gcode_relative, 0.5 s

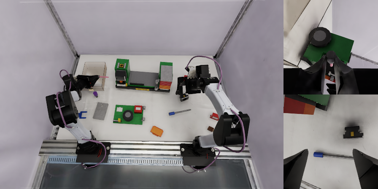R 321 -233 138, 47 33 -82, 25 -94 -24, 89. L 435 337 123, 88 -33 -35, 36 0 93, 16. Camera -173 12 956, 50 1 -87, 2 -100 -1

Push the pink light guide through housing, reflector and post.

T2 G91 G1 X0.9 Y-12.6 Z4.1 A-0.6 B-4.9 C-0.3 S0.0
